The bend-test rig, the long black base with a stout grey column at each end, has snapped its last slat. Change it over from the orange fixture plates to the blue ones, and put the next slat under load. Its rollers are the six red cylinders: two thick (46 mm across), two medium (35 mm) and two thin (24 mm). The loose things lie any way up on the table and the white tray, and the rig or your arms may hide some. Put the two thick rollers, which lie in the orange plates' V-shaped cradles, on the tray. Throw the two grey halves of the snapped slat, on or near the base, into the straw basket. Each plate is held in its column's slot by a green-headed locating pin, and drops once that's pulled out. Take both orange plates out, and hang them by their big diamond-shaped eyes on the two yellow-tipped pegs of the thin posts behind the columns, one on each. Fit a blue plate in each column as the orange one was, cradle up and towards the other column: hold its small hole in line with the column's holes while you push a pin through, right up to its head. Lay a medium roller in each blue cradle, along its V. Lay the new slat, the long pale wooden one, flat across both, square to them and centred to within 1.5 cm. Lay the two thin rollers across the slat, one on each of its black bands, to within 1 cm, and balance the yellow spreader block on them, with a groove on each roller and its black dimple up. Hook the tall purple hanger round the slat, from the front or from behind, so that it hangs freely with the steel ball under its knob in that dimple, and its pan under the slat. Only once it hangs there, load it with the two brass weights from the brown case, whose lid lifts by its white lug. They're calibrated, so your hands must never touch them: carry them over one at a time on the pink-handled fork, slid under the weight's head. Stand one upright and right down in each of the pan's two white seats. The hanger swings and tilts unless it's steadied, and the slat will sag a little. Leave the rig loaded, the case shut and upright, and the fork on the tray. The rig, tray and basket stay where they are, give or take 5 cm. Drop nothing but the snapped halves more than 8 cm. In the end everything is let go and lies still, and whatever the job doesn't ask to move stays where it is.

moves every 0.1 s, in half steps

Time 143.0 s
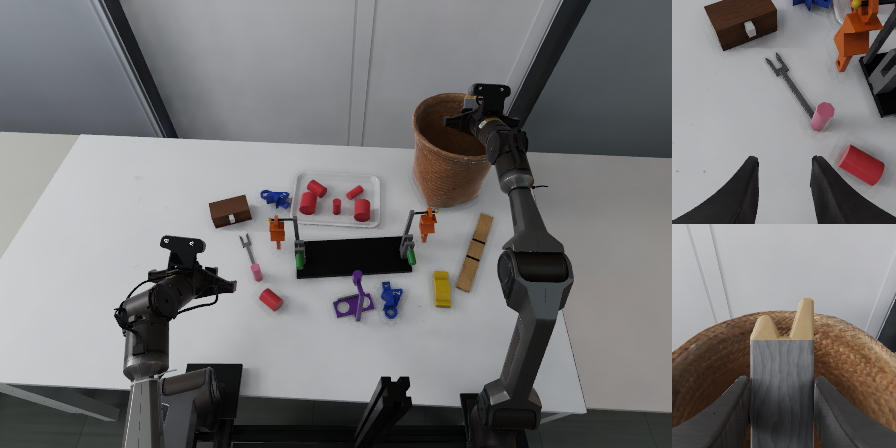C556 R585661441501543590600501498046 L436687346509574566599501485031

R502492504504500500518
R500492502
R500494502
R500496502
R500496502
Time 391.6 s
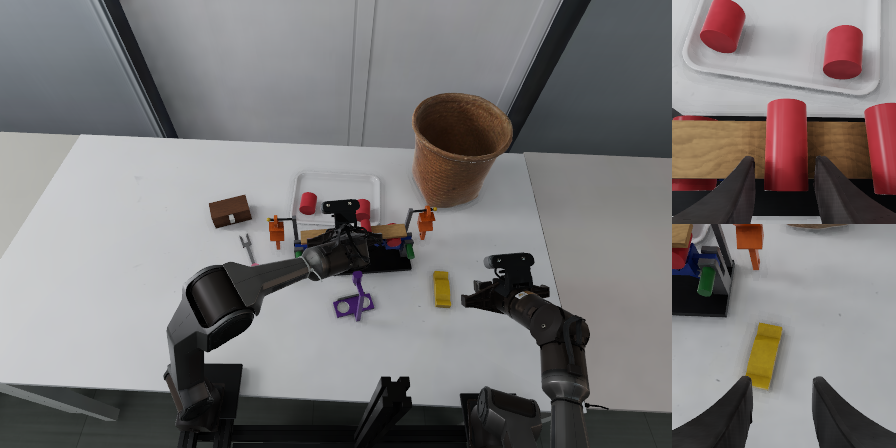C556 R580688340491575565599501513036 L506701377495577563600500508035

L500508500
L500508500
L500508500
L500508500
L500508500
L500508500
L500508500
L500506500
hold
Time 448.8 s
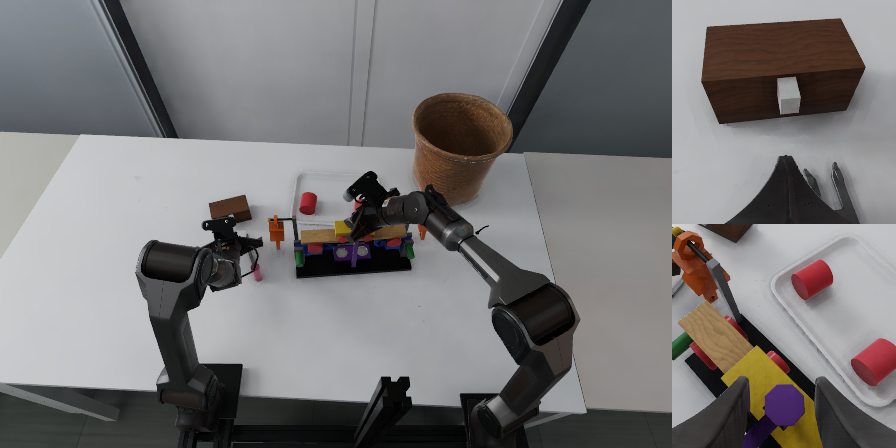C556 R513688382450576542565501576039 L433727395485556581598500518000

L500498508
L500498508
L500498508
L502500506
L502500506
L500500506
L500500504
L500498504
L500498504
L500500504
L502500504
L502498504
L500500504
L500500504
L500498504
L502500504
L502500504
L500500504
L500500504
L500500504
L500498504
L500500504
L499510520
L498518534
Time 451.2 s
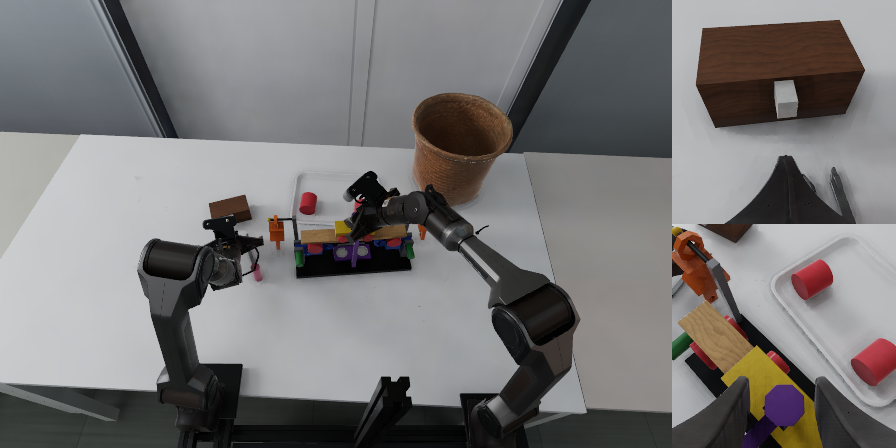C556 R513688382450576542565501576039 L434728397485556582598500518000

L498522540
L494520538
L490506535
L486492533
L487478525
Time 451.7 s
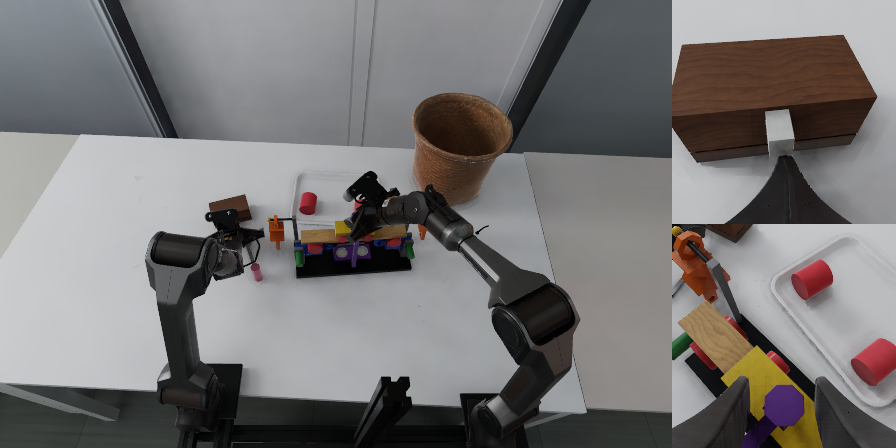C556 R513688382450576542565501576039 L433730404485555582598499518000

L491470517
L491462517
L489454521
L485456525
L485458527
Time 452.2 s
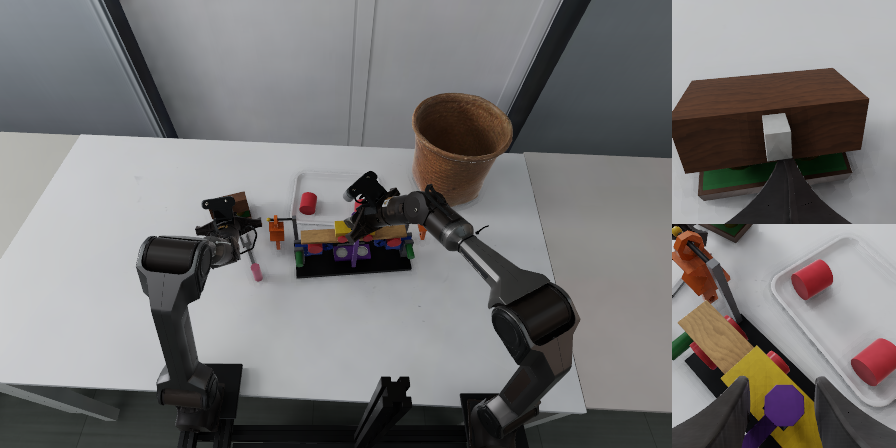C556 R513688382450576542565501576039 L432723409486555582599500517000

L484464531
L484468533
L482472537
L482476537
L482486533
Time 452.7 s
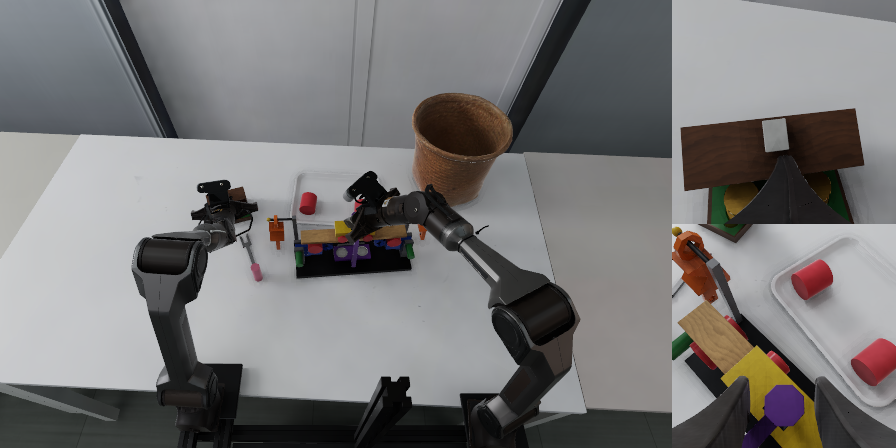C556 R513688382450576542565501576039 L429717416486554583599500517000

L484496529
L490498507
L497494488
L500488472
L502482464
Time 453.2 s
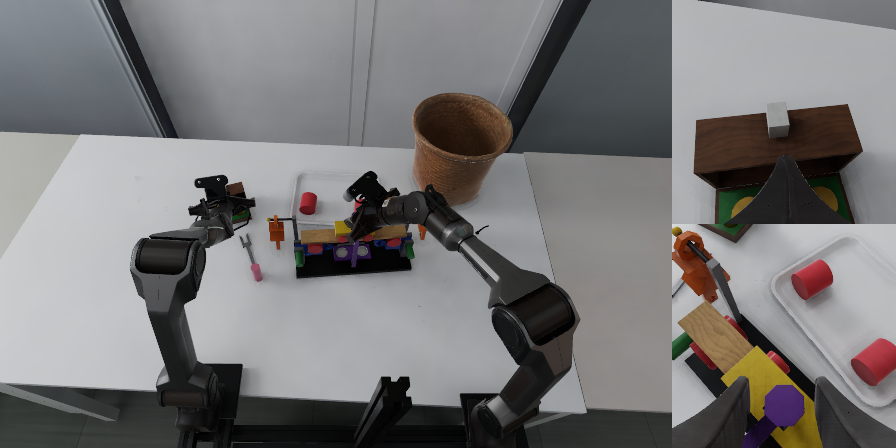C556 R513688382450576542565501576039 L428715417485555583598500518000

L506482460
L508484462
L506490472
L505496484
L503500490
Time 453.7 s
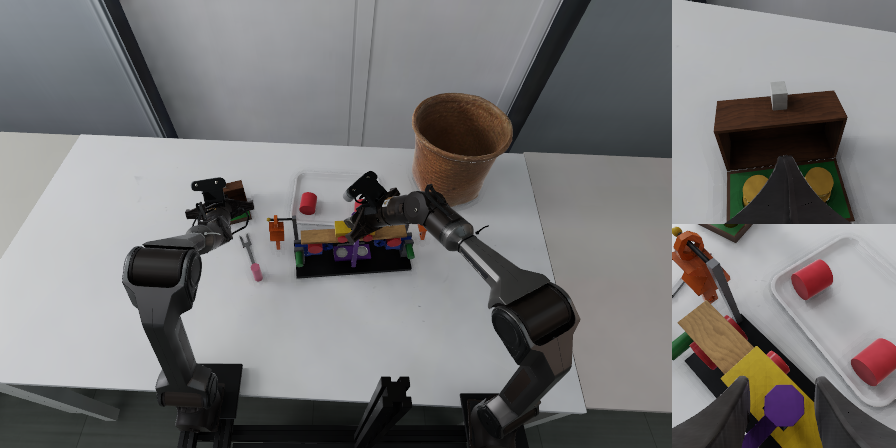C556 R513688382450576542565501576039 L428711413485554583598500518000

L504502492
L502504492
L502504492
L504504492
L504504492
L502504492
L502502492
L504502492
L504502494
L504502494
L504502494
L502502494
L502502494
L502502494
L504502494
L504502494
L504502494
L502502494
L502502494
L502502494
L502500496
L502500496
L507496474500504500537
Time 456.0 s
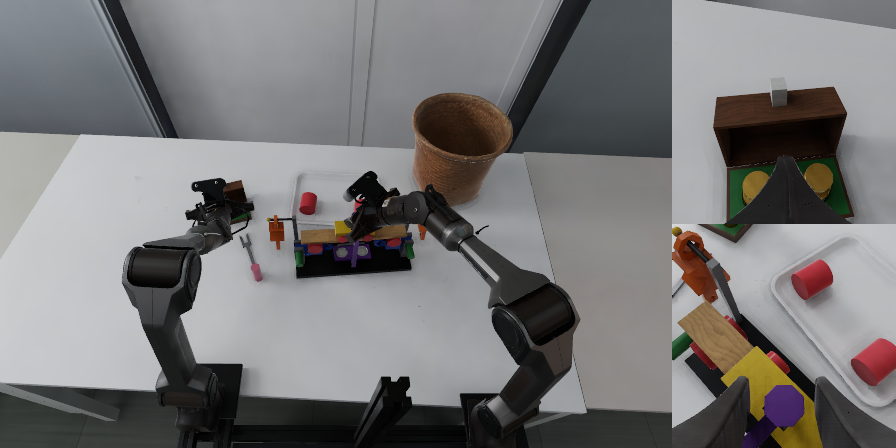C556 R513688382450576542565501576039 L428712412485555582598500518005

L513492451502508500537
L522488431504512500525
L528480424508516500506
L532476424510518499500
L523480451508514500500
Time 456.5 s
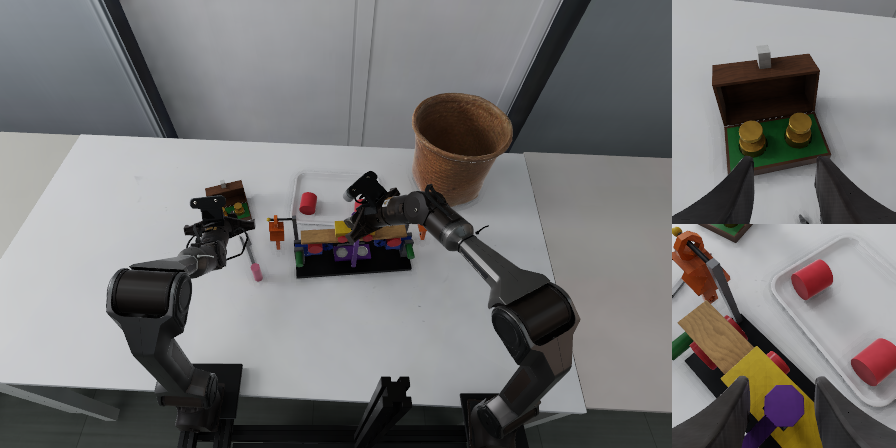C556 R513688382450576542565501576039 L432709397493553584600499509036

L527482450508514502500
L533480442510516501500
L538478428510520503500
L527482448508514502500
L529486448508516502500
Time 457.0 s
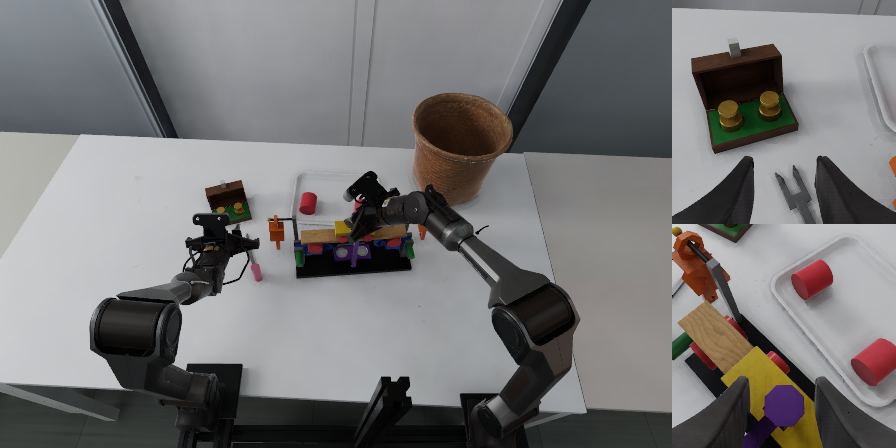C556 R513688382450576542565501576039 L438706386501549587600500498036

L535488440508518504500
L544490427508522504500
L533492448506518504500
L531504448504520502500
L535512442504522502500
